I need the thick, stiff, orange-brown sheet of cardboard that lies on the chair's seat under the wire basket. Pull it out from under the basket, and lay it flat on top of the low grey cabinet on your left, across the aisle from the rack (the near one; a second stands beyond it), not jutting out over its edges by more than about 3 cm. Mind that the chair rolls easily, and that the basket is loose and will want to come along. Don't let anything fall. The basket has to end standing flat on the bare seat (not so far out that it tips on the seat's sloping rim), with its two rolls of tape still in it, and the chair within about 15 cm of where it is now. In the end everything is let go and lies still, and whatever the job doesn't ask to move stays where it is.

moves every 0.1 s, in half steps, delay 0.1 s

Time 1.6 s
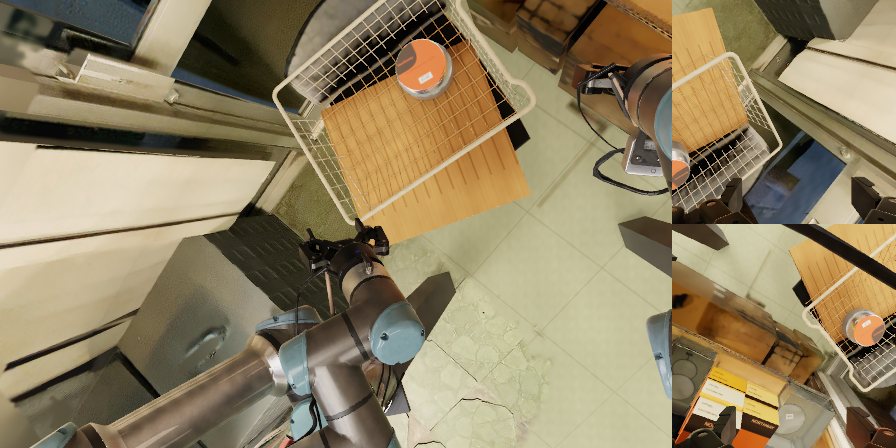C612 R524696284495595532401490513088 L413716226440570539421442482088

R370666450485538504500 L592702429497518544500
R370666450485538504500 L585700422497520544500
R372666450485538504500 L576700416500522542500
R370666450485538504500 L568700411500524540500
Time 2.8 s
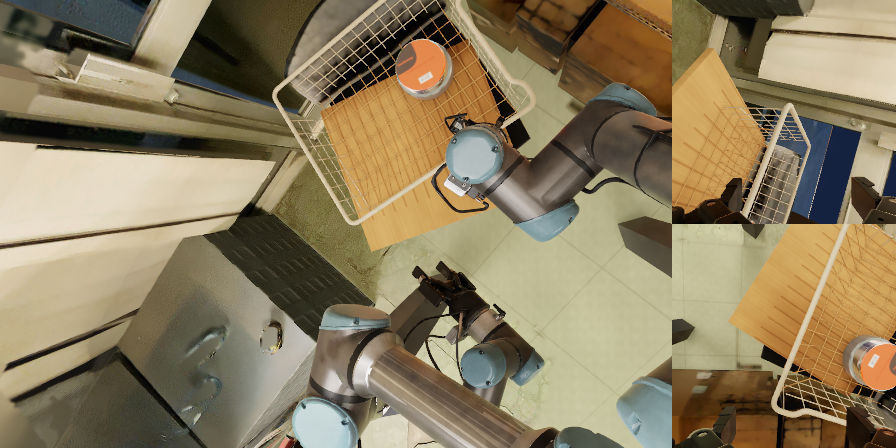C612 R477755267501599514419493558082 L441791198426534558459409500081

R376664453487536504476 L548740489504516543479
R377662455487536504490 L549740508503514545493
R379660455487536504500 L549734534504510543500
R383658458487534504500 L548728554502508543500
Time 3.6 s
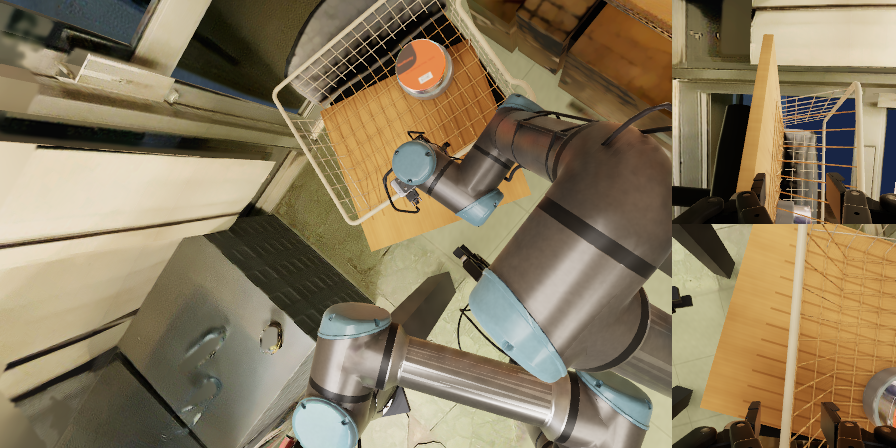C612 R449792257501600503439498579052 L453845203424506565492400501053

R464556486496510501500 L513566550500500514500
R477534490498506500500 L505538533500500510500
R489520494 L503520519
R492510497 L500510510
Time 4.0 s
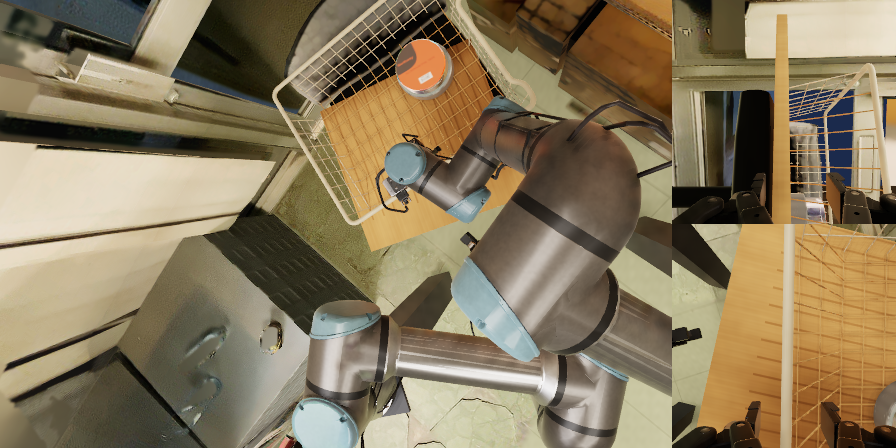C612 R444800255500600501443500582052 L455855210424501565499400500053

R496506497 L499504506
R498504498
hold
hold
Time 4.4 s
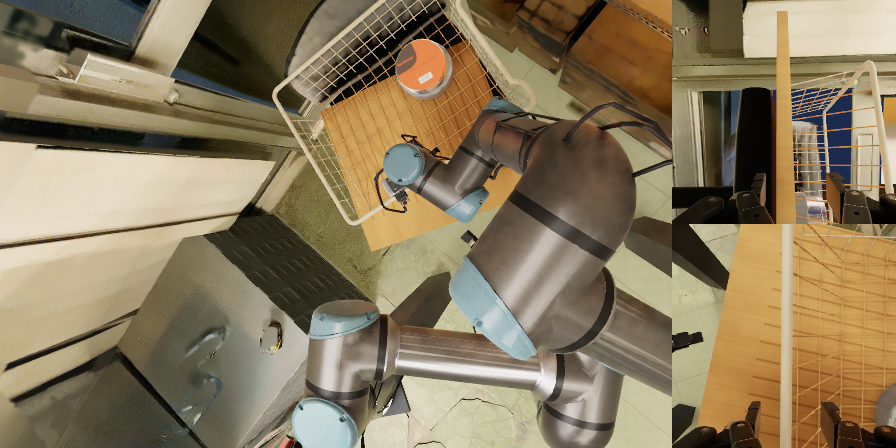C612 R443801255500600501444500583052 L455855211424500565501400500053

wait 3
R500516500 L482504513
R500536500 L463508529
R500560500 L438512551
R498578500498500502500 L417516568
R498584500 L412512574
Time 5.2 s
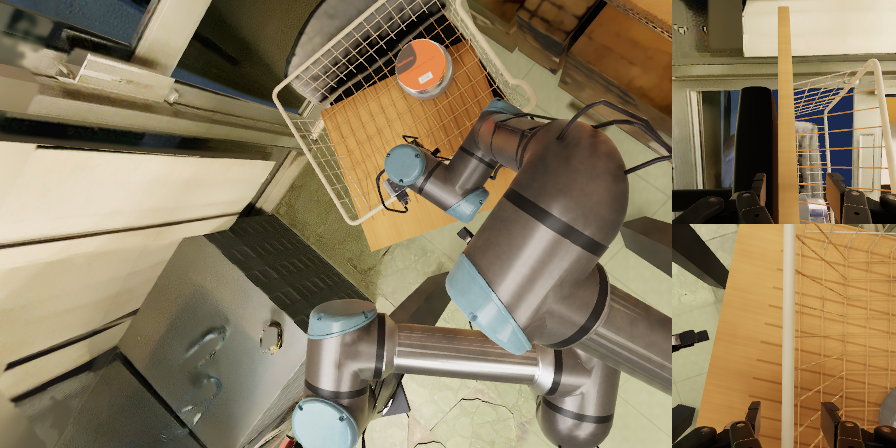C612 R444805255501600501444500583052 L452856214424500565501400500053

R498584500 L412510574
R498568500500500502460 L428506558500500498460
R500552502500500502460 L445502544500500498460
R500530502500500500460 L466500527500500498460
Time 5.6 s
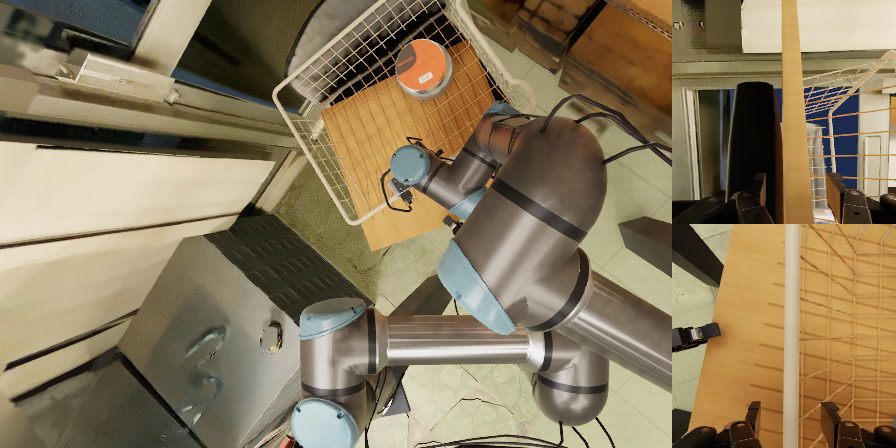C612 R443815254500600500444500583052 L442858223424500565501400500053

R500512502 L482500513
R500504502500502500460 L493500505500500500461
R500500502500502500472 L498500502500500500475
R500500502500502500486 L498500502500500500482
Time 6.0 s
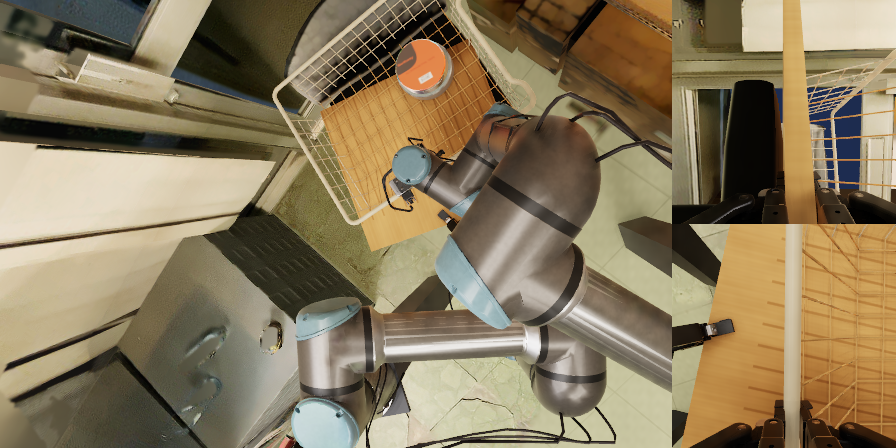C612 R443817254500600500444500583013 L439858225424500565500400500019

R500500502500500500488 L498500502500500500482
R499498504500500500492 L500500500500500500483
R500498502500500500492
R497490506500500500492
R495482509
R489462519
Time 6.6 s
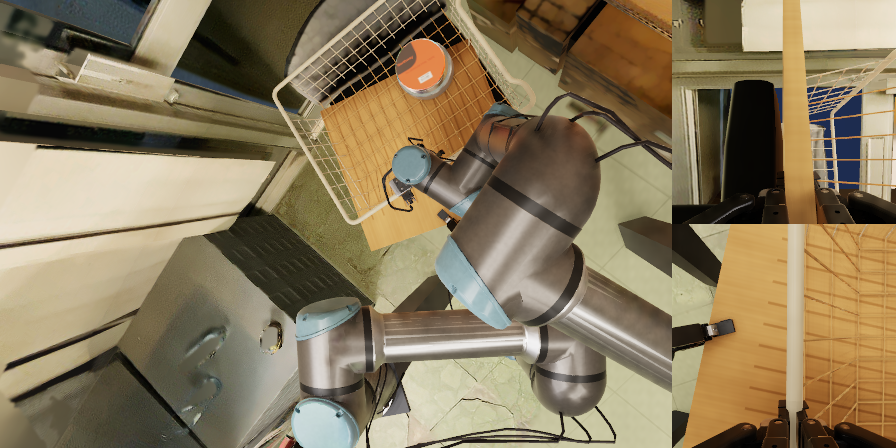C612 R443817254500600500444501583008 L439858225424500565500400500018

R484444526
R474426537
R469412544
R464408547 L501500496
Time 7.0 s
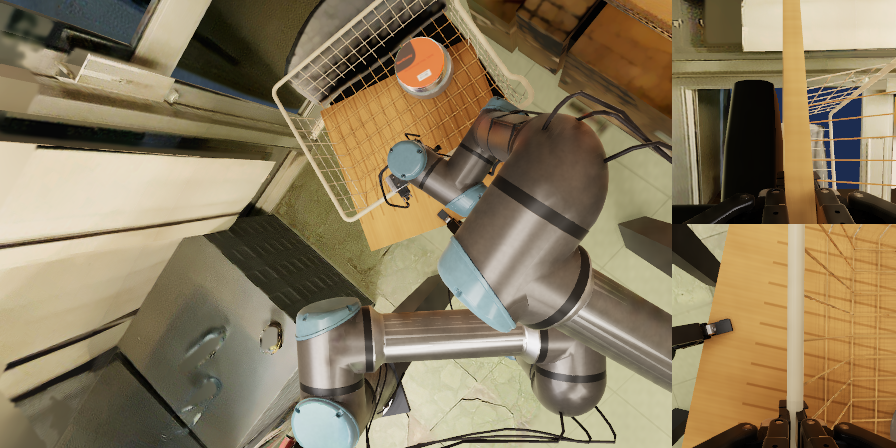C612 R442812257501600499444501583007 L439858225424500565500400500018

R464408551 L501500494
R467420545 L504500488
R470432540 L507500483
R477450529 L510500473
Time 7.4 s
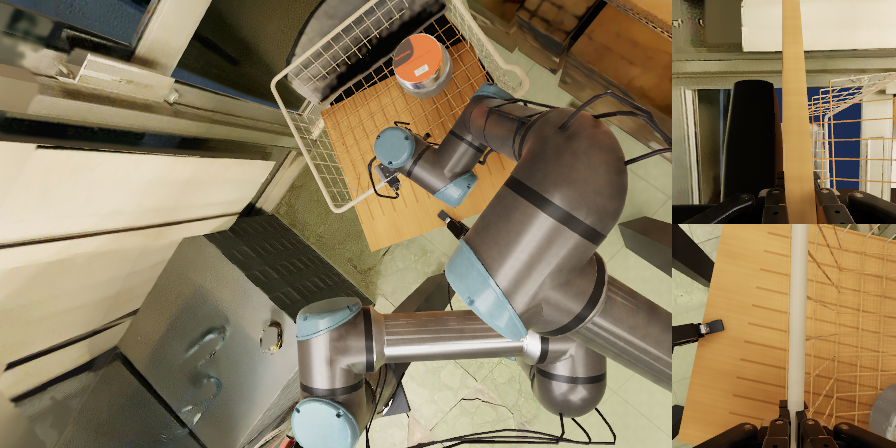C612 R439803262501600499444501583007 L439858225424500565500400500018

R480464523 L515500466
R485474518 L516500460
R490482513 L517498456
R493486507 L523492445
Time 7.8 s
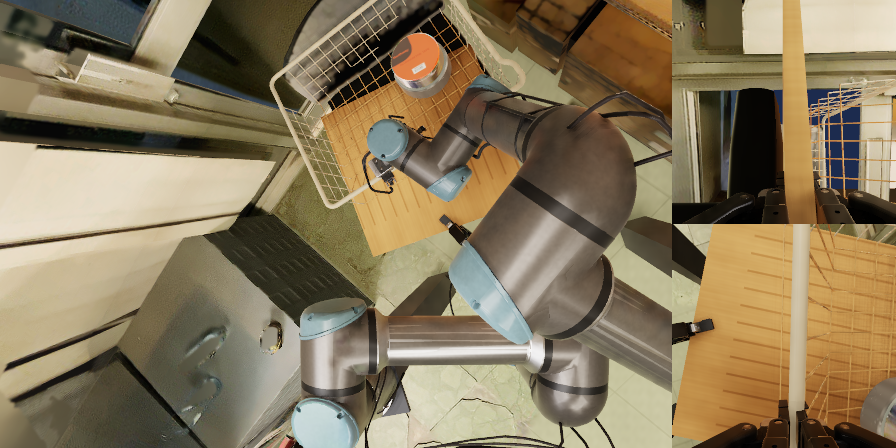C612 R437799265501600499444501583008 L440858221424500565500400500018

R493488507 L526486435
R493488505 L541474417
R493490505 L557464404
R491490505 L601464406
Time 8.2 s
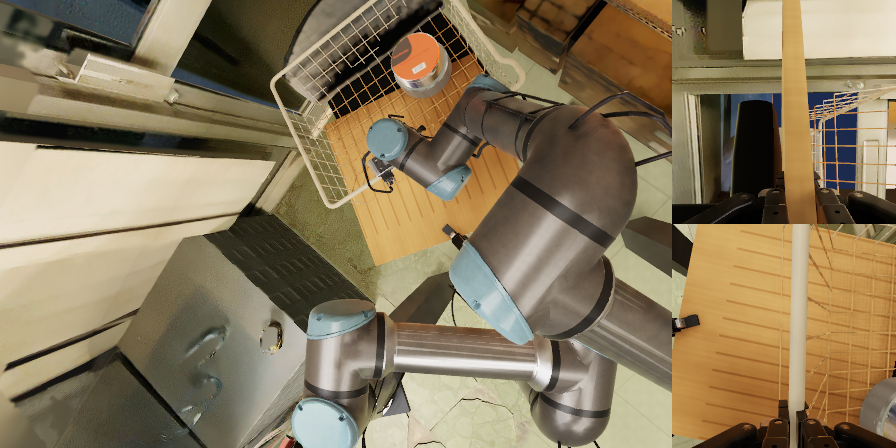C612 R437798265501600499444501583008 L443856214424500565500400500018

R491490505 L641468412
R491490505 L685478425
R493490505 L720486435
R496496501 L735492429
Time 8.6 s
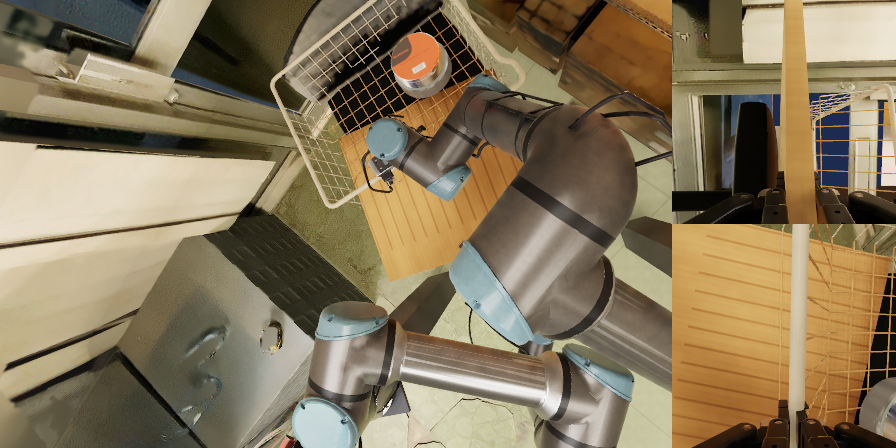C612 R437798265501600499444501583008 L458853203424500565500400500019

R498502498 L743492418
R501516492 L711492375
R506528485 L677492333
R514548476 L640494297
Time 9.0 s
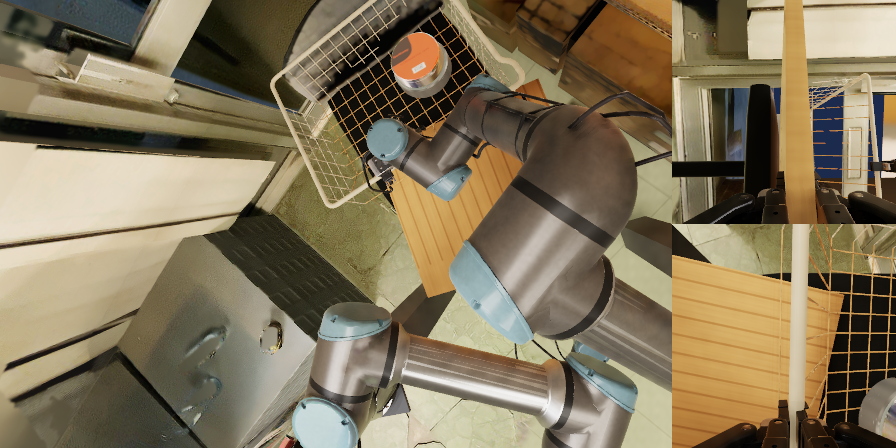C612 R437799265501600499444501583008 L486853193424500565500400500019

R519560467 L620496274
R524570463 L601496277
R524576461 L589494287
R524578461 L572486321
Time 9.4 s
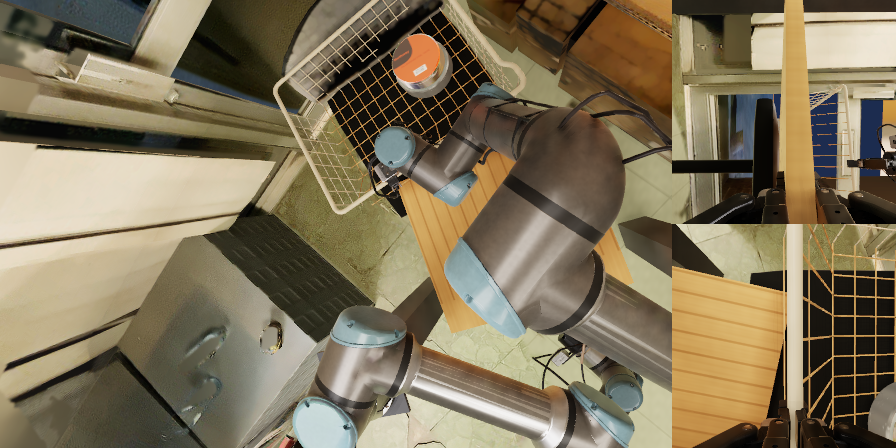C612 R439806262500600500444501583007 L502852168424500565500400500019

R524578463 L557478353
R521574467 L537464401
R519568470 L522452439
R516556476 L511436467
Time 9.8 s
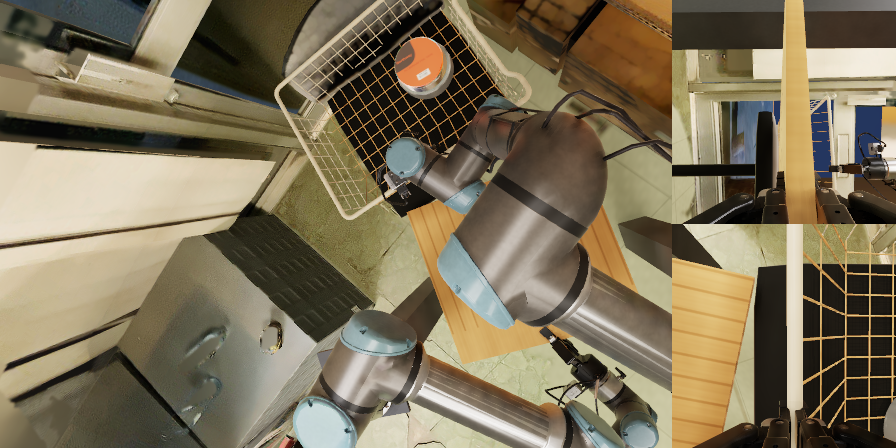C612 R442815257500600500444500583006 L509850149424500565500400500019

R511544481 L509422483
R508530487500500500537 L505406491
R505520491500500500537 L505396495
R503506494500500500536 L505384497
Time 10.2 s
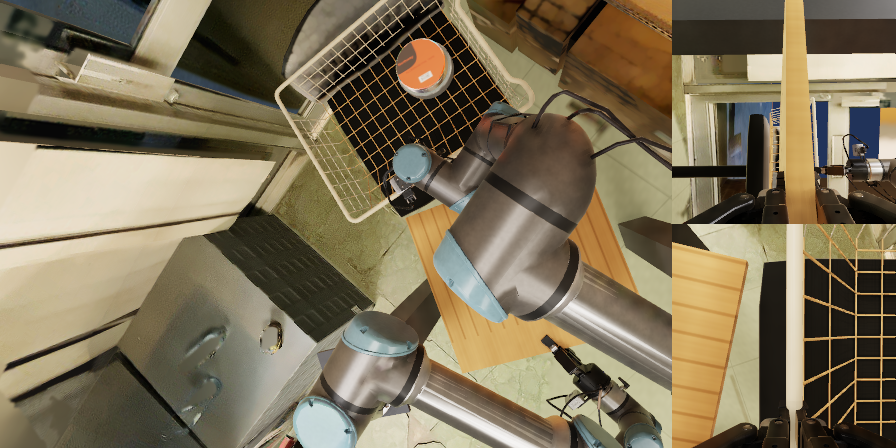C612 R443821255500600500444500583007 L510842147424500565500400500019

R500494498500500502536 L505376497
R500454498500500500528 L502368498
R502418498500500500514 L502364498
R508358501 L502366498
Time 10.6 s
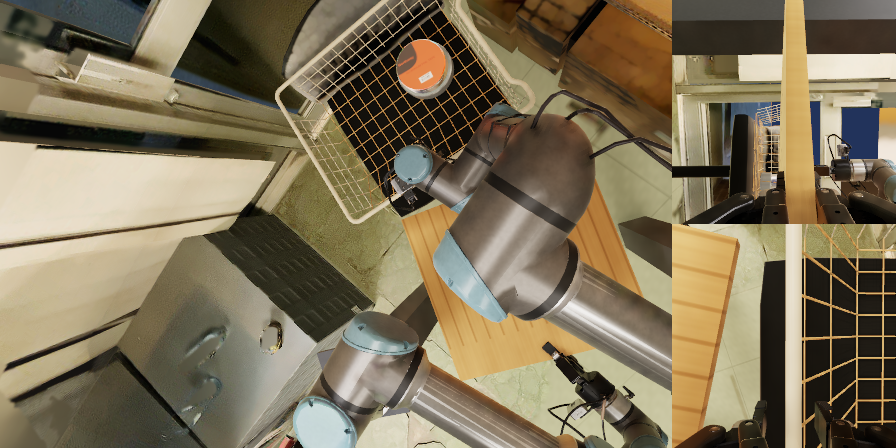C612 R443820255500600500444500583043 L510828146424500565500400500019

R516314504 L502368498
R534284513 L502380498
R552268520 L502390498
R565298526 L502410498
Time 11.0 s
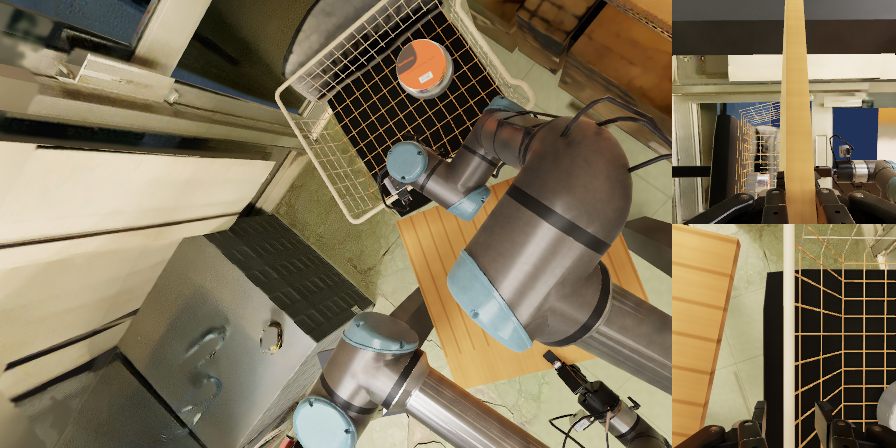C612 R445800256500600500444500583043 L510812146424500565500400500019

R575330528 L500428498
R559386521 L500450498
R542430515 L500468498
R525462508 L502482498
